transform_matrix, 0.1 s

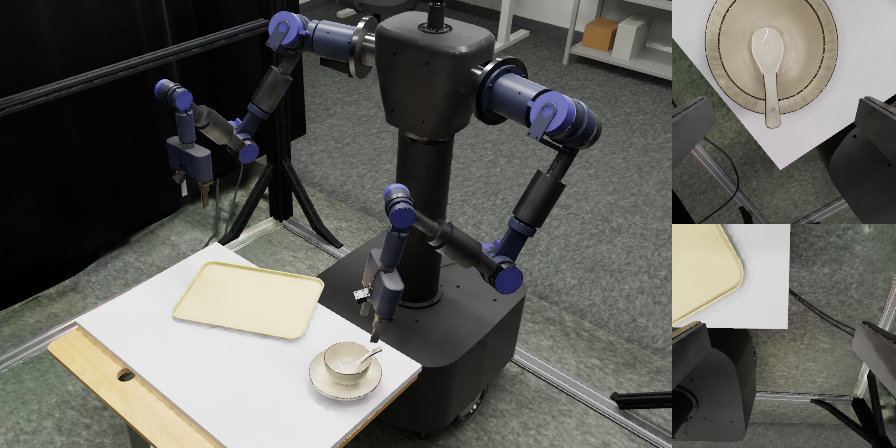R 423 -474 199, 2 1 -100, 0 -100 -1, 90. L 471 233 160, 17 -13 -98, -59 -80 0, 90. Camera 1499 1040 1343, -62 -55 -56, -67 75 0
right matrix: 1.000 0.003 0.016 0.423 0.003 -1.000 0.014 -0.474 0.016 -0.014 -1.000 0.199; gripper: 0.090
left matrix: 0.787 -0.594 0.170 0.471 -0.580 -0.805 -0.125 0.233 0.211 0.000 -0.978 0.160; gripper: 0.090

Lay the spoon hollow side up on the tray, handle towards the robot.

right matrix: 1.000 0.003 0.017 0.425 0.003 -1.000 0.014 -0.475 0.017 -0.014 -1.000 0.201
left matrix: 0.814 -0.566 0.128 0.469 -0.558 -0.824 -0.095 0.238 0.159 0.006 -0.987 0.150; gripper: 0.070
